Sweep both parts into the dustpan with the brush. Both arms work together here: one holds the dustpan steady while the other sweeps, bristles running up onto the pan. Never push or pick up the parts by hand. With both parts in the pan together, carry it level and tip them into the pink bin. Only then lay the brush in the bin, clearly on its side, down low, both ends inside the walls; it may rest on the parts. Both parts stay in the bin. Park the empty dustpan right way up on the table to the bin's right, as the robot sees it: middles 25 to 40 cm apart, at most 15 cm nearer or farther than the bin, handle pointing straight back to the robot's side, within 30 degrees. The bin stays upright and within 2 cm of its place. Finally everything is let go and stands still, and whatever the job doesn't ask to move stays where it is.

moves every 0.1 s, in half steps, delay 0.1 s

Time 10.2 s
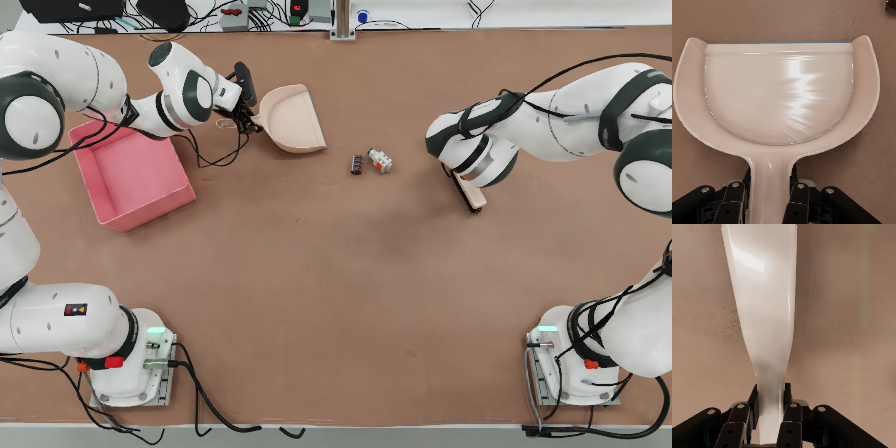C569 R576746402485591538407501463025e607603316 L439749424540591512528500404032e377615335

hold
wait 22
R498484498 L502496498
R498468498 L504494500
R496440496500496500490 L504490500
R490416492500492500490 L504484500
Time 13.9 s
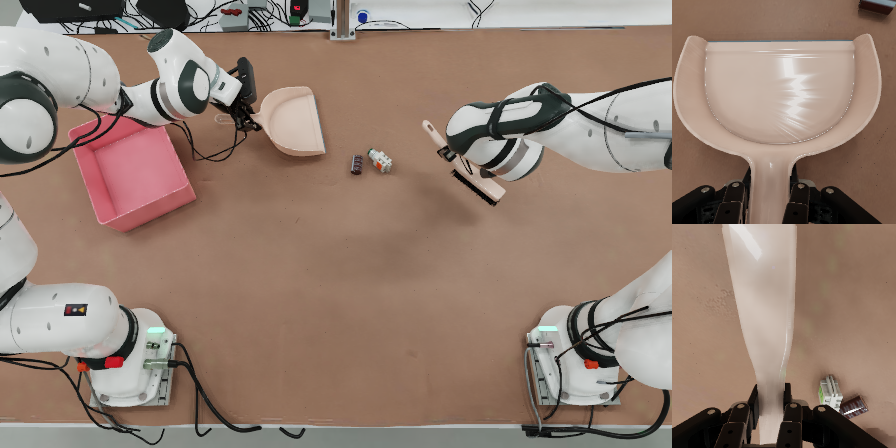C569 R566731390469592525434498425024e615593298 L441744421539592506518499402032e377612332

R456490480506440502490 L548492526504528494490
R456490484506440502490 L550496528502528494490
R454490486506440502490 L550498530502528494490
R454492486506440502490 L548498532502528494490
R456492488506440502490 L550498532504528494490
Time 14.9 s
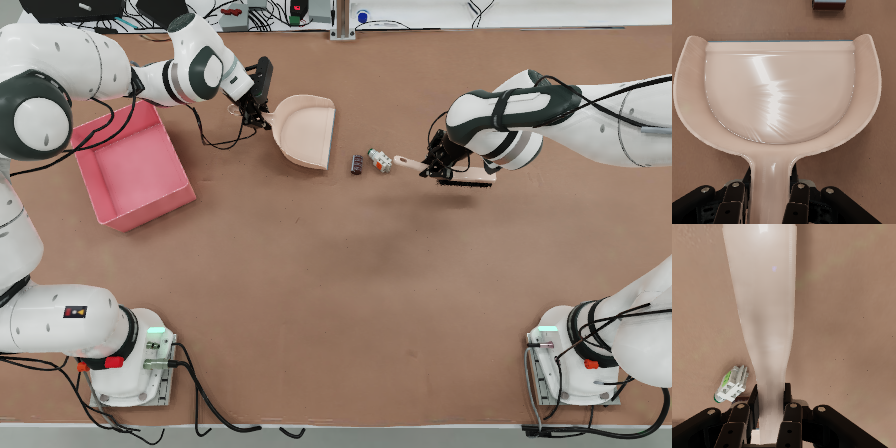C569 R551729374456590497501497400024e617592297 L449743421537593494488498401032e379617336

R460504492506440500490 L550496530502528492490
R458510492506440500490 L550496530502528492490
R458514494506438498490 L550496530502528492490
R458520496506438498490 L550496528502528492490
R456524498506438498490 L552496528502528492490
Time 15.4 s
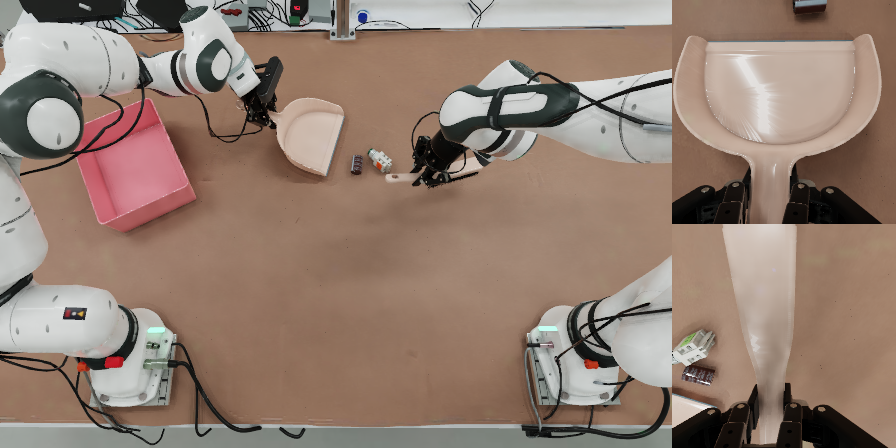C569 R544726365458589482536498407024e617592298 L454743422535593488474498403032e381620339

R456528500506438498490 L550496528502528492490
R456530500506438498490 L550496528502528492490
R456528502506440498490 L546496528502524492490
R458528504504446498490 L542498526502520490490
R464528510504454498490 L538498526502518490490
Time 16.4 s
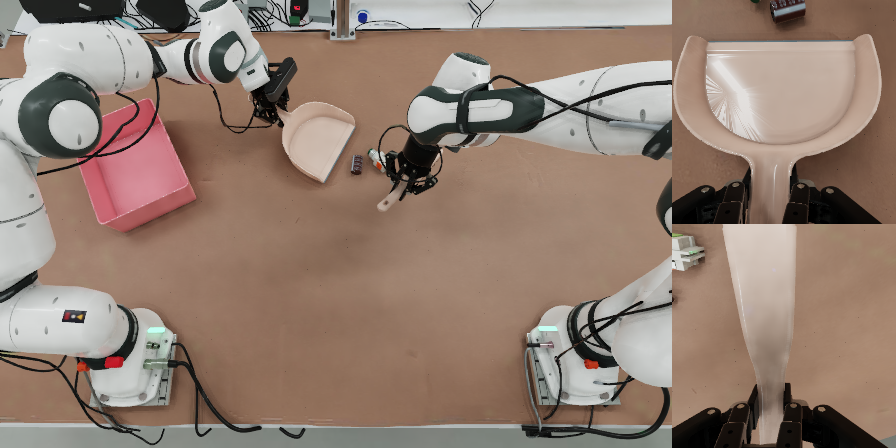C569 R534726355472589463580500440024e610595302 L460743423531593482457497410032e384626342

R476526518504476498490 L528496522502510492490
R476526518504476498490 L528496522502510490490
R480528520504480498490 L526496520502508490490
R482528524504484498490 L526496520500508490490
R484528526504488498490 L524496520500508490490
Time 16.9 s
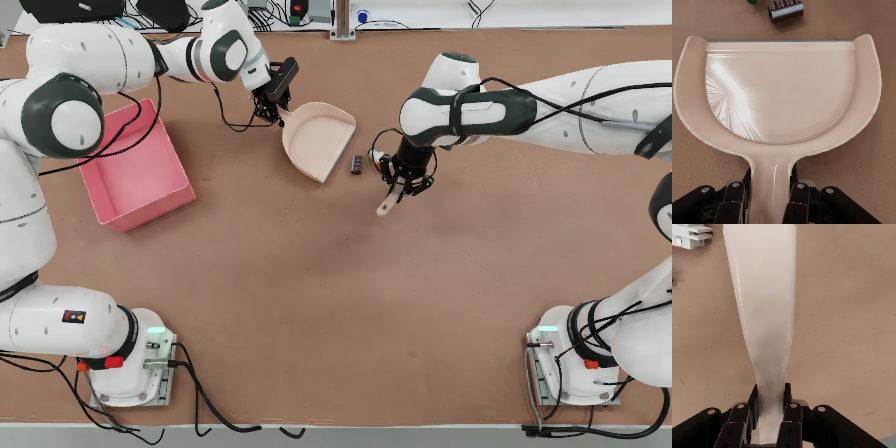C569 R532726353476589461585500448024e609596303 L461743423531593482455497411032e385627343

R486528528504490498490 L522496520500506492490
R488526528502492498490 L518496518502502494490
R488526526502492498490 L510494514
R488524524502494498490 L504494506
R490520518 L500494500
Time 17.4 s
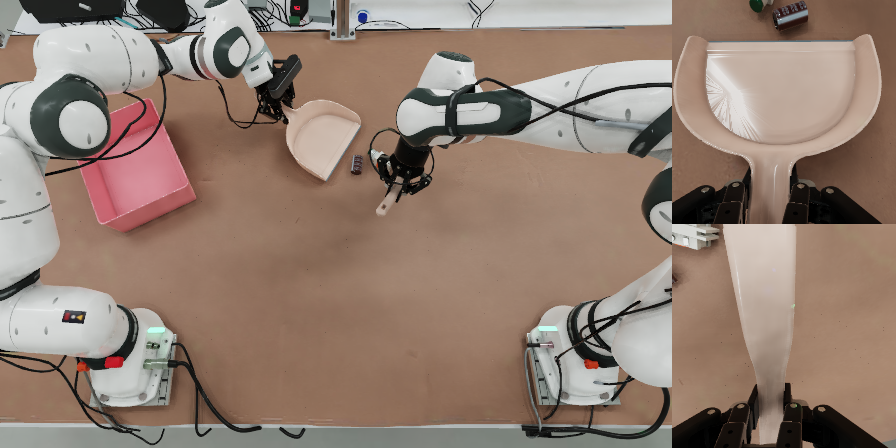C569 R531728355478590461587500451024e607598304 L464743426534592481452500412032e385630344

R494514512 L498494496
R498506506 L498496494
R502498502 L496496494
R504492500 L496496496
R504490496 L496496496
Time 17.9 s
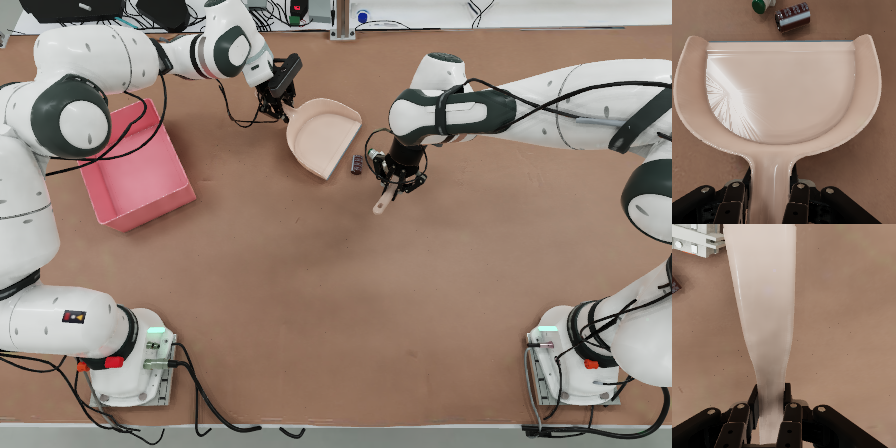C569 R530731357479590461588500452024e605600307 L464743426534592481452500412032e385630345

R504492494 L496496496
R502492494 L496496496
R504492494 L496498496
R504492494 L496498494
R504492494 L496500494
R504494496 L496500494
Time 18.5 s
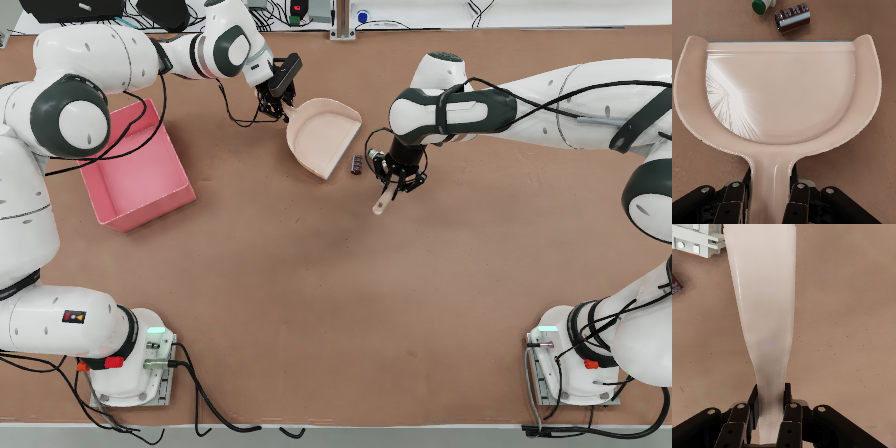C569 R530730357479590461588500452024e605600307 L464742426534592481452500412032e385630344

R506496496 L496500498
R506500496
R506502496
R504502498
hold
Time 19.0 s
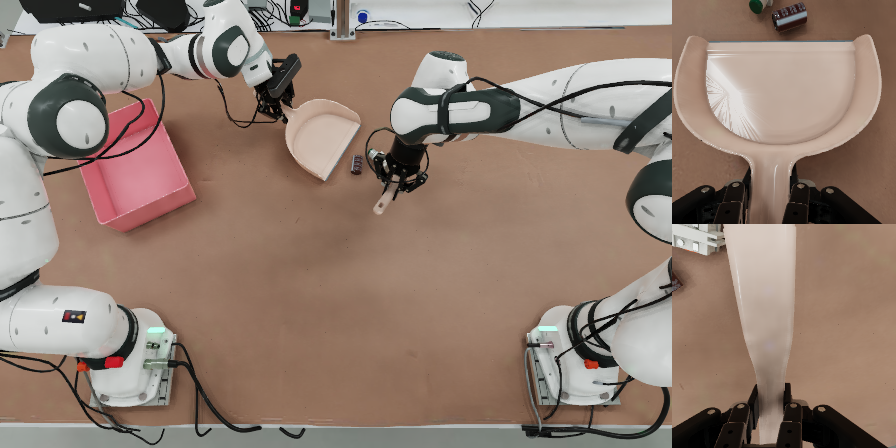C569 R530729357479590461588500452024e605599306 L463742425533592481452499412032e385629344

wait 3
R498516502 L506508498
R498530500502500500490 L508514496
R498556500504500498490 L510522494502500502490
R494578502506500498490 L512528496504498504490
R484586506506500498490 L512530500506498504490
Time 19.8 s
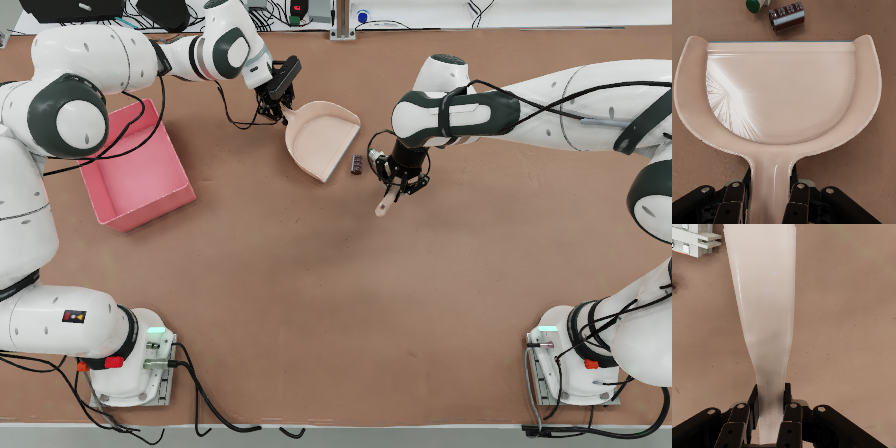C569 R531732356479590462587499451024e605600306 L463743424533592481452499412032e385629344

R472588510 L510530504506498506490
R458576520 L508524506504500504490
R446564528 L506518510
R428546540 L506514512
R416534545 L506512512
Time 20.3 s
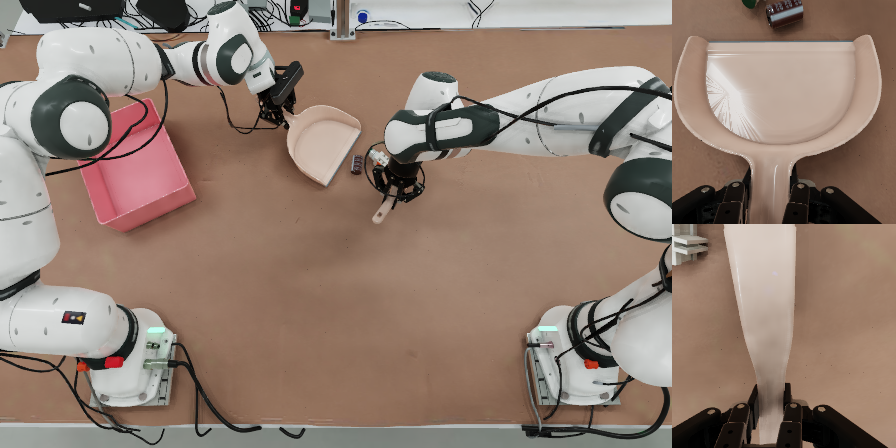C569 R530741356481591464587498451024e601603310 L464746423532593481452499412032e386629344

R410528549 L506512512
R408526547496500504490 L508512512
R412526543492500504490 L506512512
R414528543488500504490 L506512512
R414528545488502504490 L504508510
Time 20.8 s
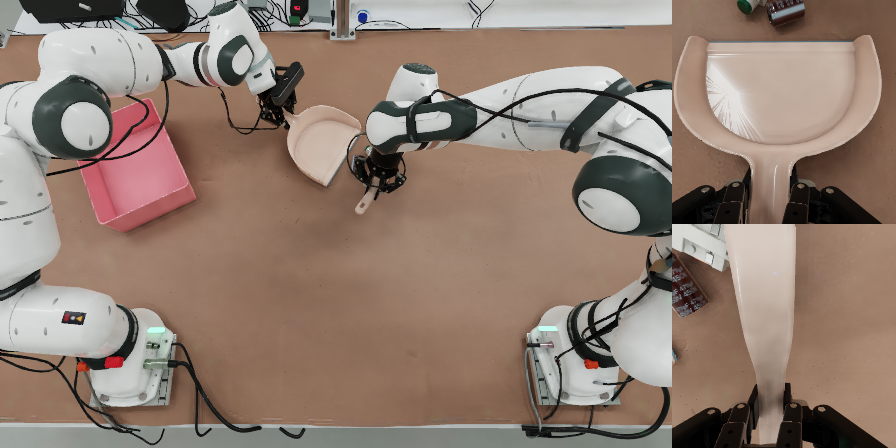C569 R518742363479591464588502453024e595610314 L464747423532593482452499412032e386630344

R414530547488502502490 L504504510
R414528547490502502490 L500502506
R412528545492502502490
R412528543494502500490
R414528541
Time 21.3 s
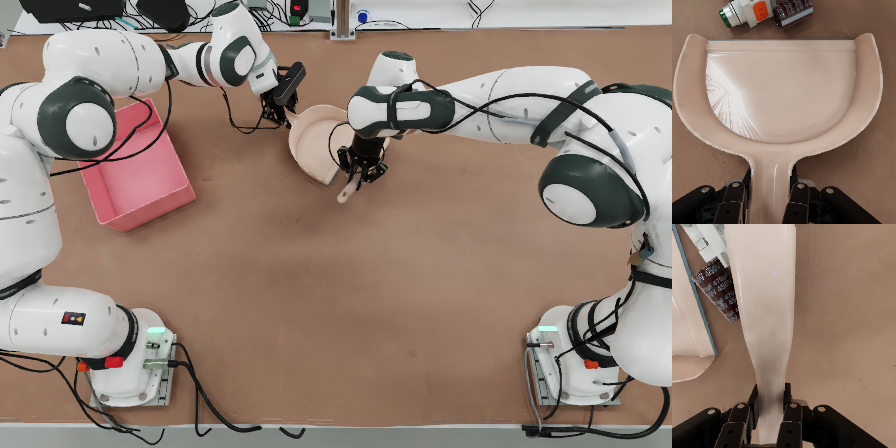C569 R507742370478589461588502453024e590618320 L465748424532593483452500412032e387631345

R418522540
R420516540
R420512540
R416512541 L502500494
R414518541 L502498494
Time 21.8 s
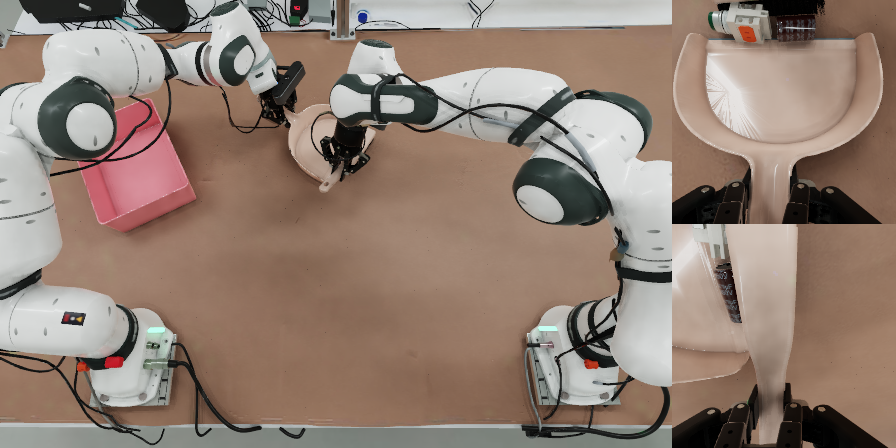C569 R496740376477589461588501452025e585628324 L464748425531593483452500412032e387631345

R414526539 L502498494
R420534536 L502498494
R428538530 L502500494
R446538520 L502500494
R460536510 L502500494
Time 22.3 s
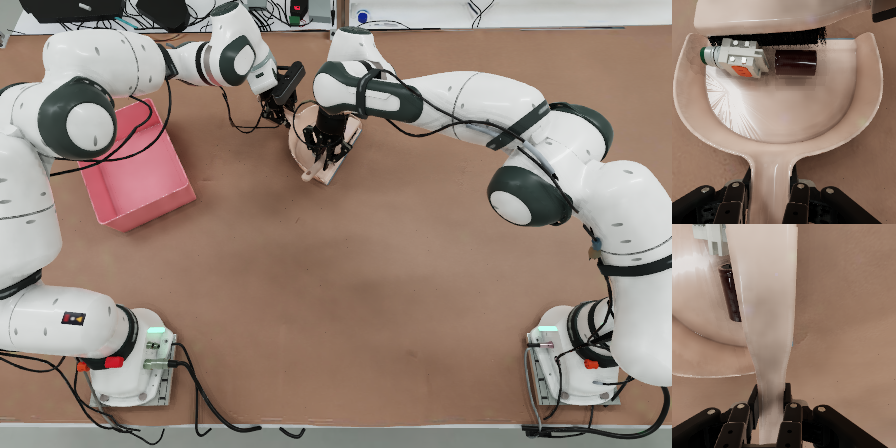C569 R485738383477589461588501452025e581640328 L464748425531593483453500412032e387631345

R474518502 L502500494
R482498494500500498490 L500500494
R494468486502500496490 L500498496
R506446476504500494490
R516432468504498494490
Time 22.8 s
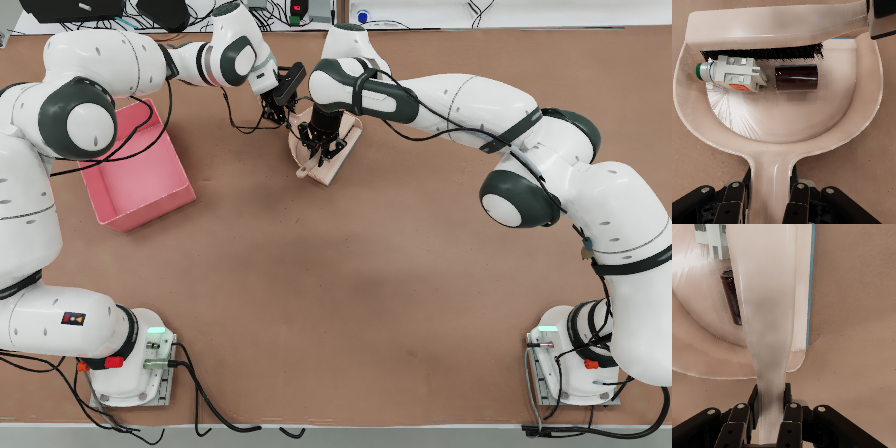C569 R482737385477590462587502451025e581643328 L465748424531593483452499412032e387631345

R544444450502498492490
R568464438500500492490
R588484433500500492490
R576502444
R576508448
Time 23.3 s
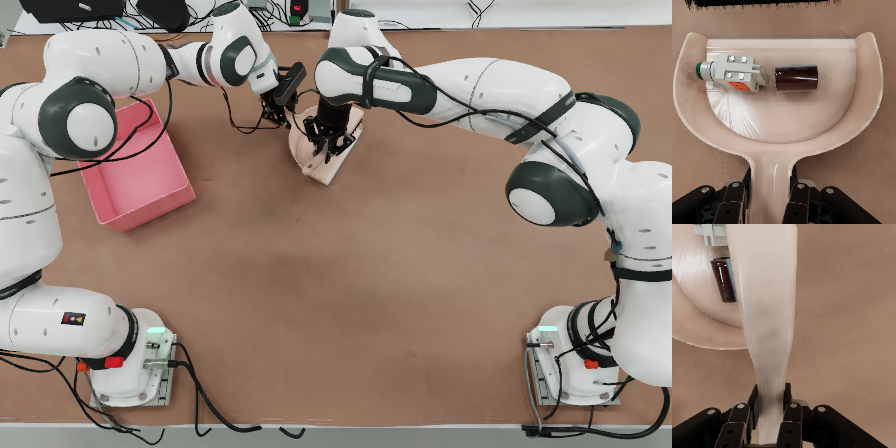C569 R489725380479590463587500451025e585628323 L465748424531593483452499412032e387631345

R568510452
R562512458
R552510462
R542510468
R532508474
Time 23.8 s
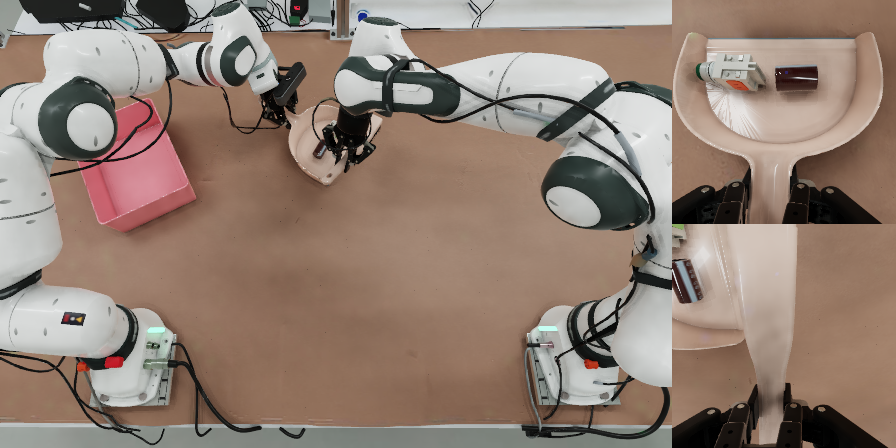C569 R501724373481591463587499451025e591616318 L465748424531593482452499412032e387631345

R526508478
R520510482
R516510484
R514510486
R514508488
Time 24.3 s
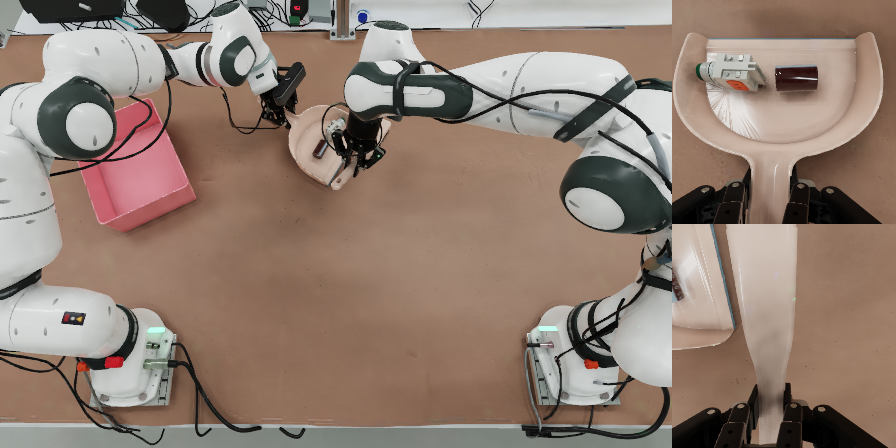C569 R506724370481591463587498451025e594611315 L465748424531593482452499412032e387631345

R510508490
R504508494
R498508496
R496510496
R494510498
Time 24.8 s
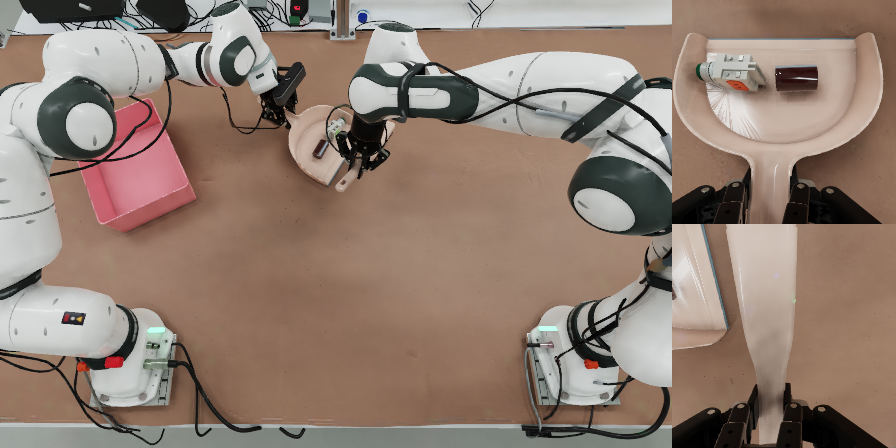C569 R508723369482591463587498451025e595610314 L465748424531593482452499412032e387631345

R494510498
R494508498
R492506496
R494502498
R494502498
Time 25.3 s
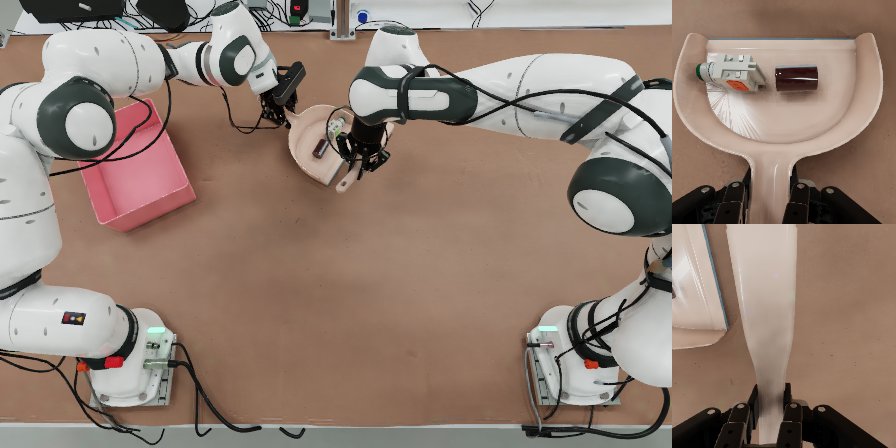C569 R508725368481591464588500452025e595610314 L465747424531593483452500412032e387631345

hold
hold
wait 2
L498498500498500496490
L498496502496500490490
L494490502490500478490
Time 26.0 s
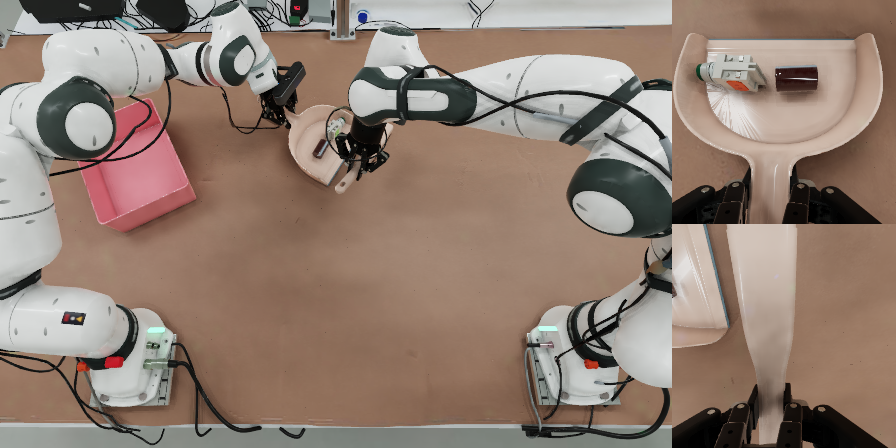C569 R507725368480591464588500452024e595610313 L465747424532593482453499412032e386631345

L490486504484500468490
L458460492484494470490
L428440484488488474490
L404422471494482484490
L388404455496480494490
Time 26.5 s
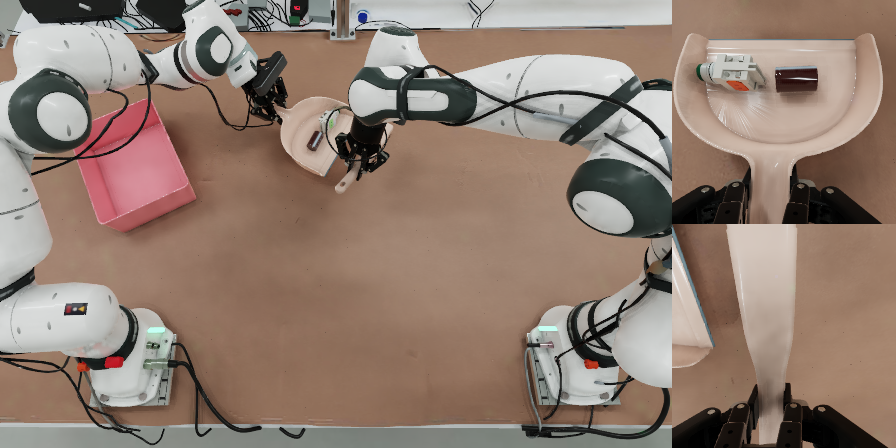C569 R507725368480591464588500452024e595610313 L459741424548585477456500410032e376628344

L382396445500478500490
L380392441502478504490
L380396439504476504490
L380400441504476504490
L388418449502478504490
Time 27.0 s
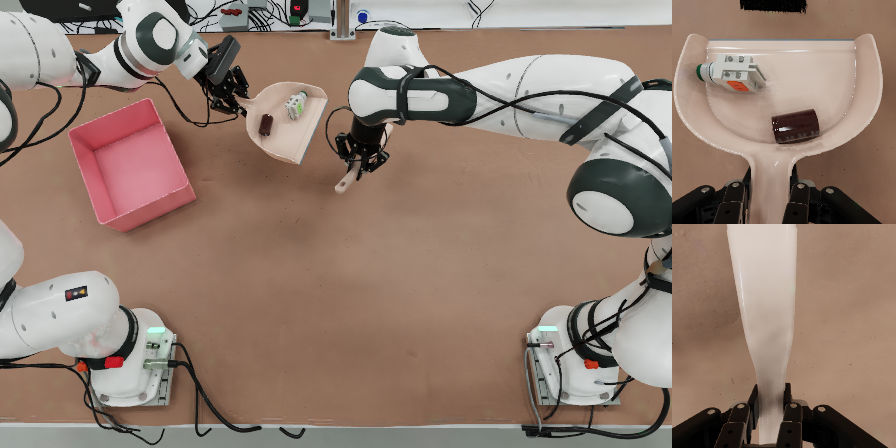C569 R507725368480591464588500452024e595610313 L437722417554583483470500405032e365610329

L398436455502480506490
L410446459502482504490
L440462474502488502490
L440472474502488502490
L434478476502486500490
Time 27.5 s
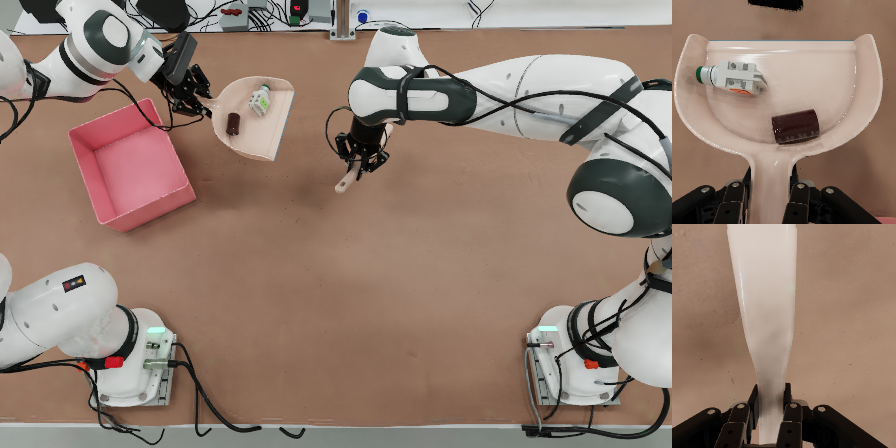C569 R507725368480591464588500452024e595610313 L419712409553584490482500402032e365597312

L422480474502484500490
L432480480502486500490
L426482478502486502490
L424482478502486502490
L418484474502484502490
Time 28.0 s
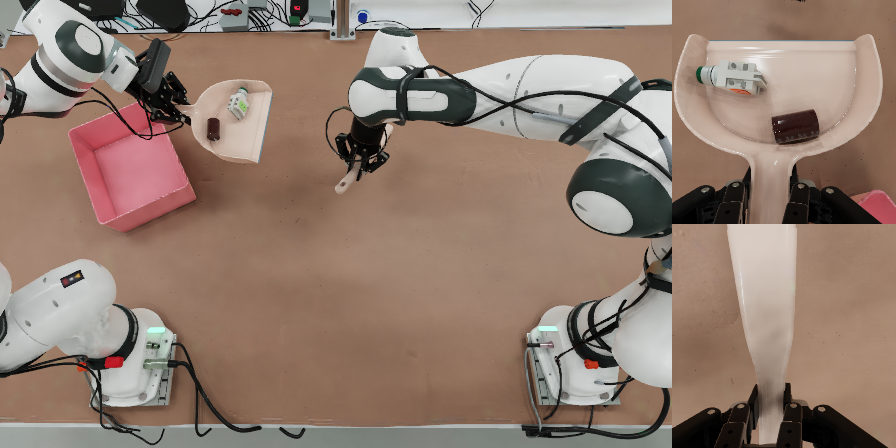C569 R508725368480591464588500452024e595610314 L406712403554584495492499400032e366593303

L432484480502488500490
L430482480502486500490
L426482480504486500490
L418482478504484500490
L432482482504488500490
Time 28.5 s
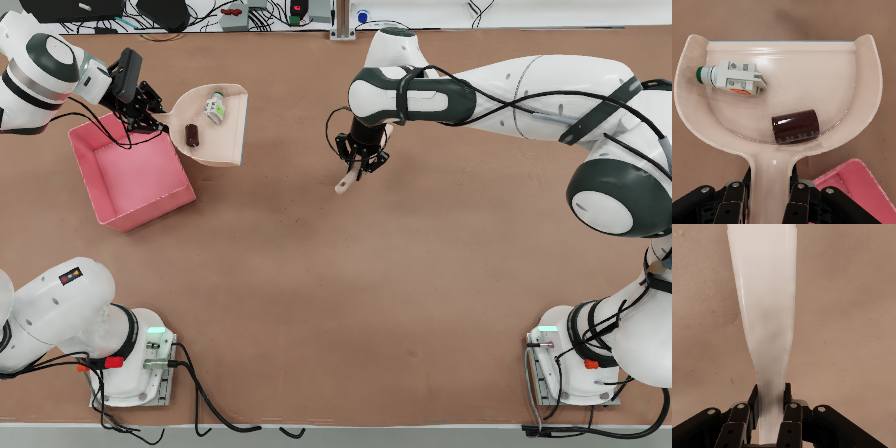C569 R508725368480591464588500452024e595610314 L392712398553585500502499400032e368591297

L430482480502486500490
L428480480502486500490
L420482478502484500490
L434480484504488500490
L432480482504486500490
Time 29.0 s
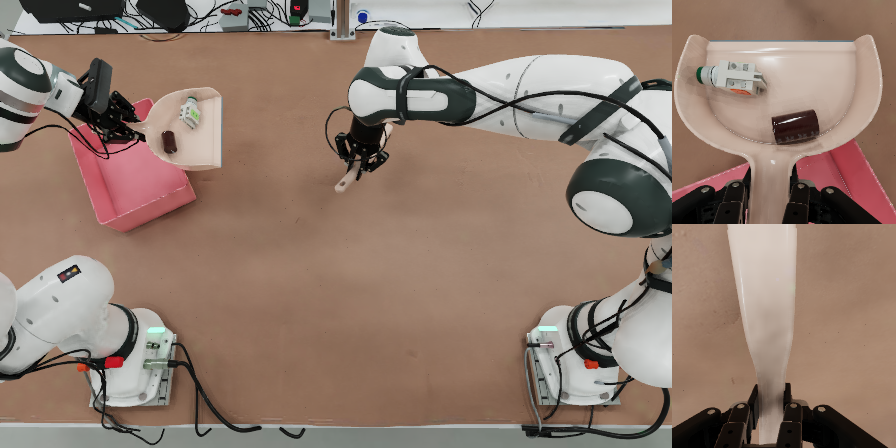C569 R507725368480591464588500452025e594610314 L377713392552585505512499401032e370589292

L430480480504486500490
L420482478504484500490
L434480484504488500490
L430480482502486500490
L428480482502486500490
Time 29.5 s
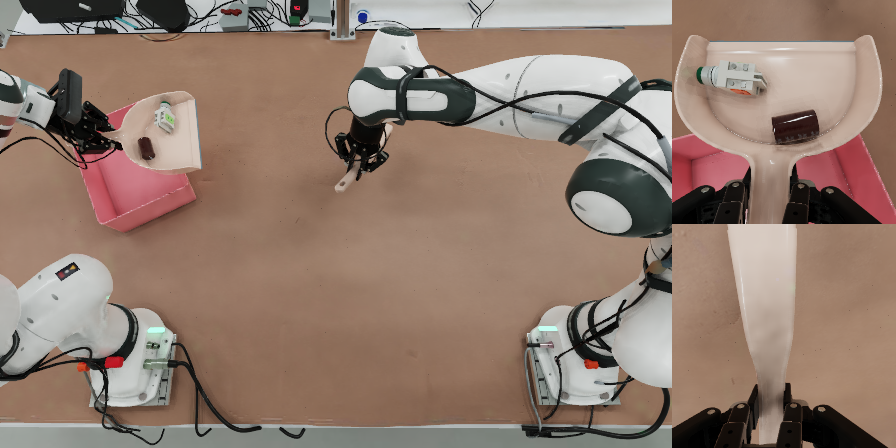C569 R507725368480591464588500452025e594610314 L364713387551585511523499403032e370589288

L418482480502484500490
L432482484504488500490
L428484482502488500490
L424484480502488502490
L416484475502486502490
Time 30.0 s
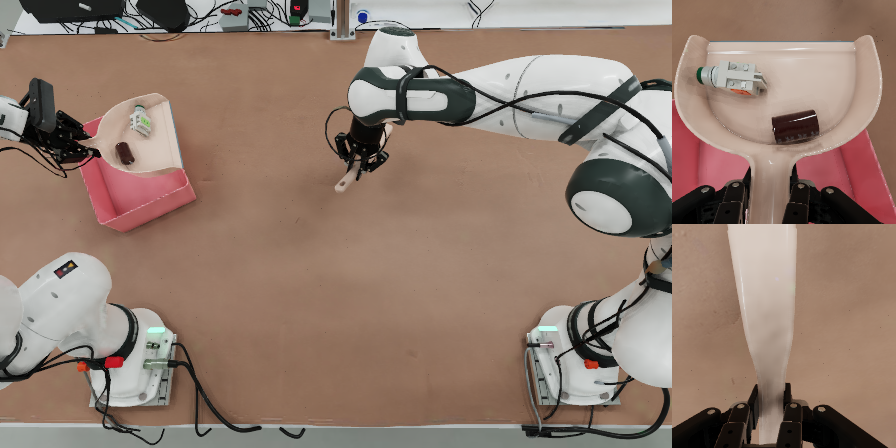C569 R507725368480591464588500452025e594610314 L350714382549585517533499406032e370588286

L428484480502490502490
L430484480502490502490
L436484482500492502490
L440484484500492502490
L446486484500494502490
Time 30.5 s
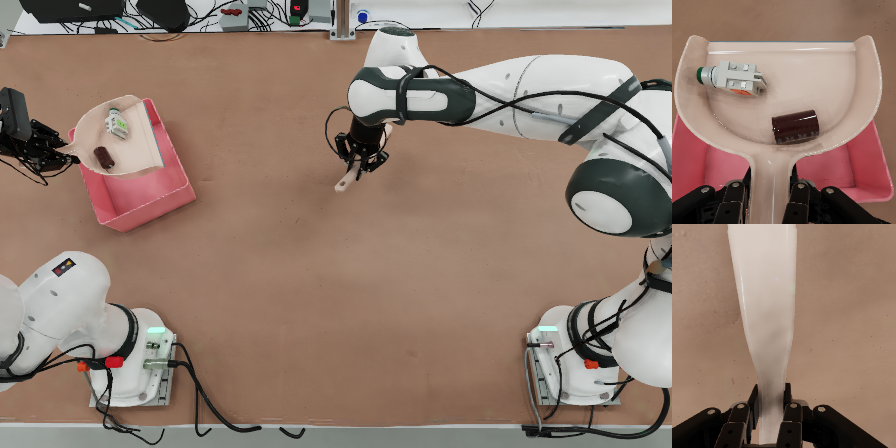C569 R507725368480591464588500452025e594610314 L338714378547585523543500409032e368588285

L452486486
L460486488498500504490
L464488492498500504490
L468488494
L468486494498500502490
